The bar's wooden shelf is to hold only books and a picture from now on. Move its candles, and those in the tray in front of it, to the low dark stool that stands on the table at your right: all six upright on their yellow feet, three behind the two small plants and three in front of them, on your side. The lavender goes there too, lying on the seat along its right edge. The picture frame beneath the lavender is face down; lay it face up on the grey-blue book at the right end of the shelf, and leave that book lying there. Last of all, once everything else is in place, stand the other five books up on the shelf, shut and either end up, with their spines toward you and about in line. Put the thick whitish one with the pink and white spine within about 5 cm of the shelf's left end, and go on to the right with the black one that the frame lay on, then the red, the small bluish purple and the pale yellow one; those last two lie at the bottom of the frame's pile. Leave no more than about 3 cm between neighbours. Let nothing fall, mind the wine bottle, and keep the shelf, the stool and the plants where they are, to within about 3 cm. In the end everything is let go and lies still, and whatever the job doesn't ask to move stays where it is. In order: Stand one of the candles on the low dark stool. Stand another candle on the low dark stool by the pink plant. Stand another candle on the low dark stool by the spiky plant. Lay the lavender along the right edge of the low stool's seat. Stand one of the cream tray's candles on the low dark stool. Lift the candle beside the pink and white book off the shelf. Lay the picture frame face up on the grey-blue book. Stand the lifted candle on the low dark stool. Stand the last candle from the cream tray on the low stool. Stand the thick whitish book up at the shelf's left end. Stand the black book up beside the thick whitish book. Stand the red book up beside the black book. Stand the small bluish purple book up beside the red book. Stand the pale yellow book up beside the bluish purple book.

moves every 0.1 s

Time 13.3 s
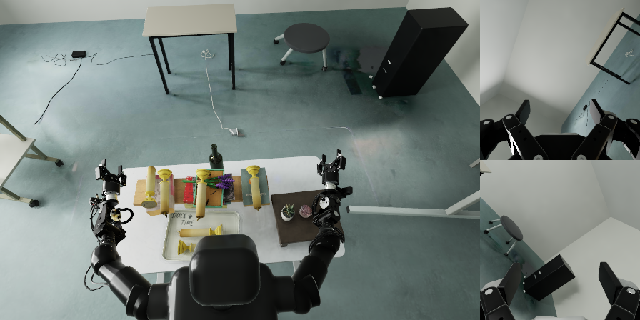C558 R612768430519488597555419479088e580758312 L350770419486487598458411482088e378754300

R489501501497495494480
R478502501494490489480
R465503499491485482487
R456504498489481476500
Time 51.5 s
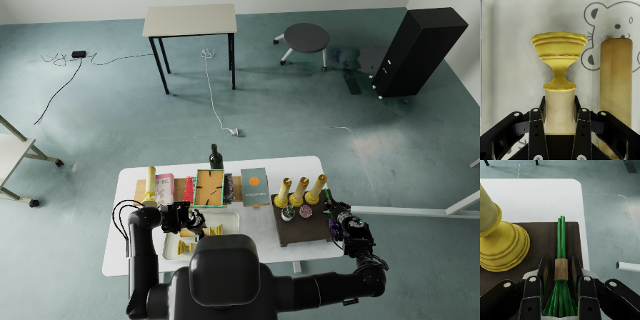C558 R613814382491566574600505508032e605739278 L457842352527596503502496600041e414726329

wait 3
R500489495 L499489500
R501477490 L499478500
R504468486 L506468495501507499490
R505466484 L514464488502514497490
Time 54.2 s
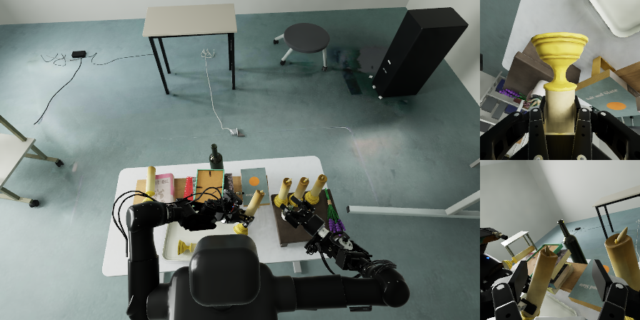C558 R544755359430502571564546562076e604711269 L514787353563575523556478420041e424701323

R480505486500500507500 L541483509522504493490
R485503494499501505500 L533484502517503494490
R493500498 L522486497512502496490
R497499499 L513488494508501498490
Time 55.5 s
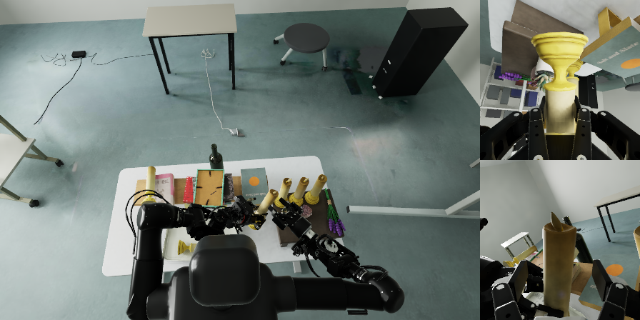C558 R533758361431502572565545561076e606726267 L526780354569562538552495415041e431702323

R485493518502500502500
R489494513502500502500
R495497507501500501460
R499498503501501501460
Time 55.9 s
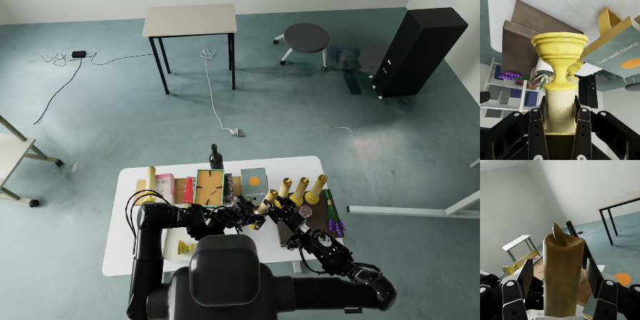C558 R529757365431500572564545562055e606735269 L526780354569562538552495415041e431702323

R501500501500501500460
R500500500500500500460
R500500500500500500460
R500500500500500500460
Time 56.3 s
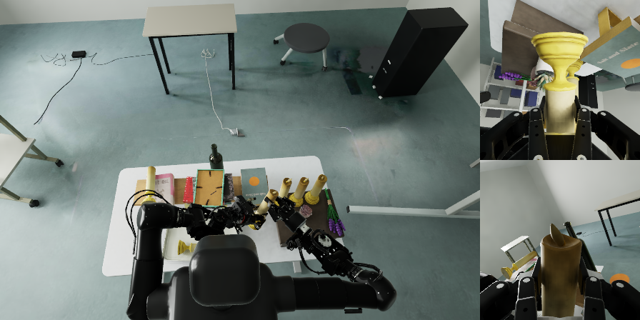C558 R529757365431500572564545562041e606735269 L526780354569562538552495415041e431702323

R500500500500500500460 L500500500500500500531
L500500500500500500531
L500500500500500500526
L500500500500500500508
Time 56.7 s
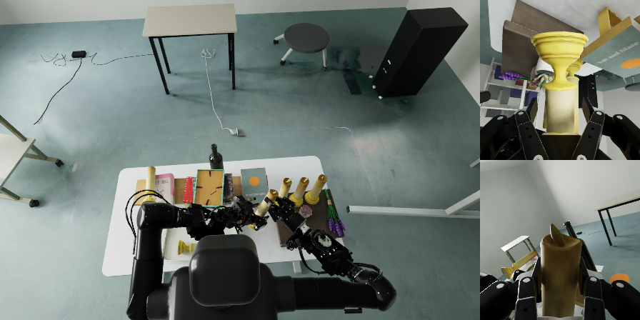C558 R529757365431500572564545562041e606735269 L526780354569562538552495415069e430702323

L489493494
L478486489502500498500e473493498
L467480489503499497500e462489495
L459481489501498497500
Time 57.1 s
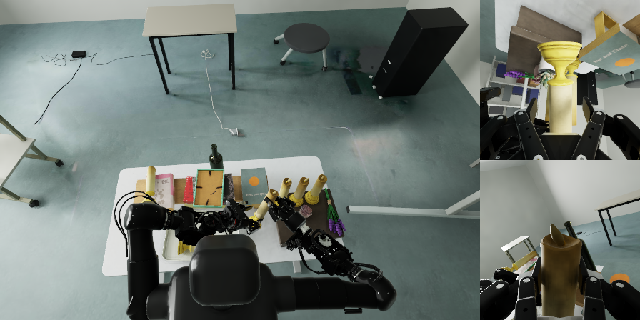C558 R529757365431500572564545562041e606736269 L516775349570560539551495414069e420699322

R504492511502503504490 L449487505499493500500
R508484523504506508490 L441494521496487502500
R520471531507509513490 L439500531495484504500
R529461534509512516490 L440503533494484504500
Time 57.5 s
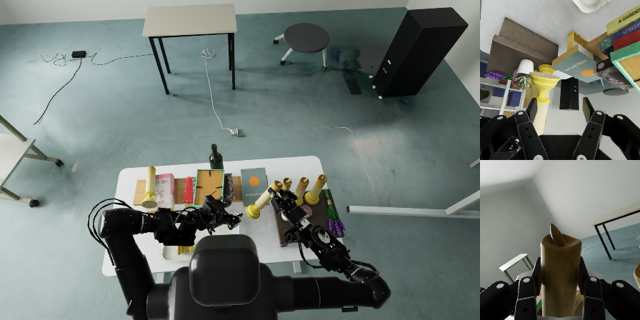C558 R535749375439486578564550558041e606741270 L494774356561565546565492424069e405695316

R541461514508512514490 L441505533494484504500
R548465493505510512490 L440505534494483504500
R540491475499507502490 L440505533494483504500
R529512466495505495490 L440505532494483504500
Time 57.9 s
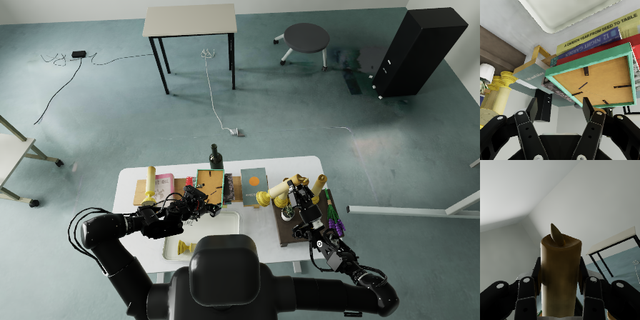C558 R553735371454472584564555554041e606731266 L469777368545574551581491442069e394695310

R518537463490504489490 L440505530495483504500
R511555462488503485490 L439505529495484504500
R513565456486505482490e491503450 L438505527494484504500
R518553457489507480490e489533408 L438505526495483503500
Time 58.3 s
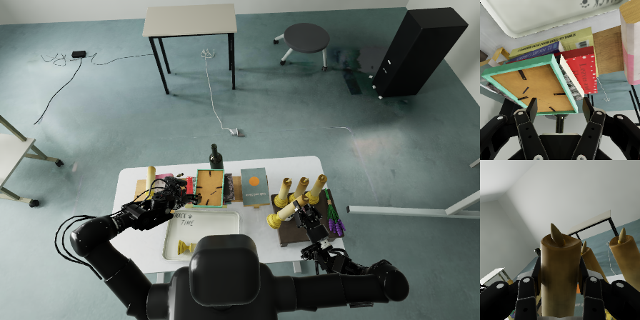C558 R559753358455492589575550543041e603708271 L445780379528580553592492463069e389696306

R537532462497514477490e485547381 L437505523495483503500
R558536459499522471490e478553367 L436505521495484504500
R580532466502529467490e475563363 L435505520495484504500
R599530473505535465490e474576362 L435506518495483503500
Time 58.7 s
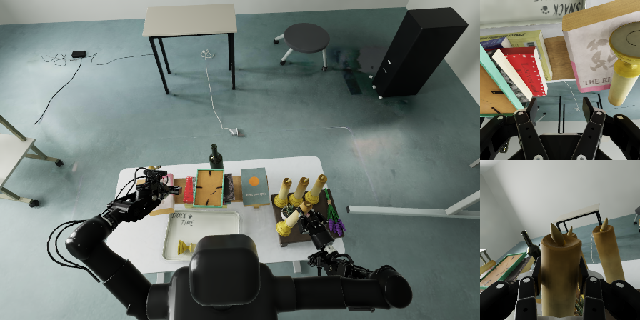C558 R565759353458504591585536537041e601705266 L419782386512585551599494485069e386698304

R605525481508537467490e475588367 L438507516496484503500
R606522488509538470490e478598376 L440509514496485503500
R593518493510533476490e479602387 L451513510496488503500
R576515498510528481490e481603399 L462515508497490502500
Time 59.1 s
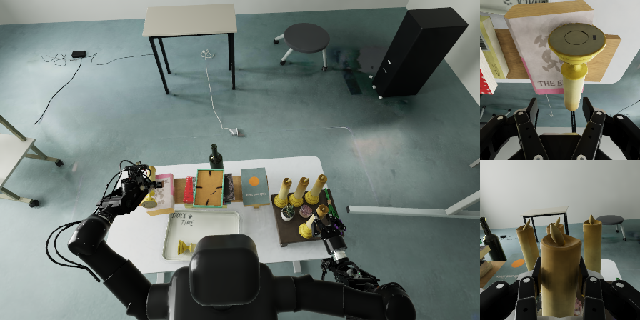C558 R585762350478510597597513520041e600707254 L397785392499588548600498505069e385700306

R557511500510522488490e482599412 L478515505498494501500
R538510503509517494490e483592429 L487513503499497501500
R523509506509512499490e487579451 L495508501
R510504509507507501490e491558473 L497503500
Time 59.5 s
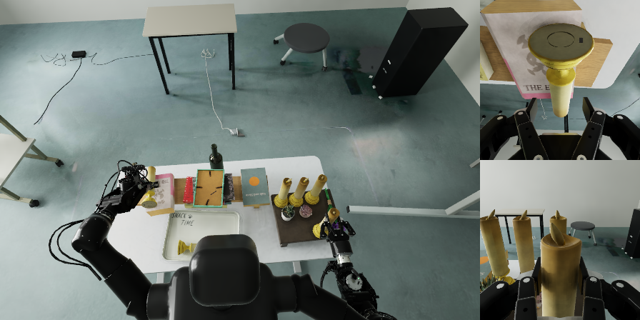C558 R596766350494506600600503506041e597724237 L392789392497589546600498509069e386703308

R503494508506503502490e495529489
R502495502e497510495
R502499500e497505496
Re497504496
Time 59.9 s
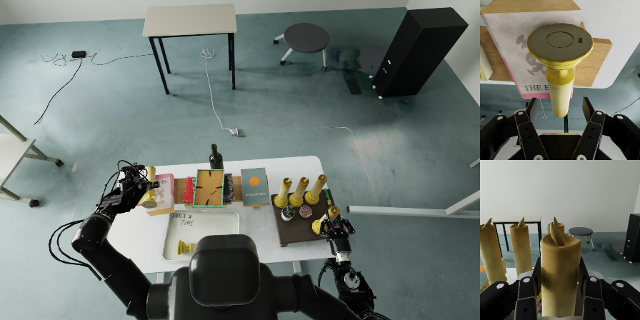C558 R596765351495503600600504505041e597729235 L392789392497589546600499509069e386703308

Re497504496
Re497504496
R501505500500500498490 L500509502
R501509500500500496490 L500519504499499500500
R501511500e509495515 L500524503
R501511501e511493518 L501523503
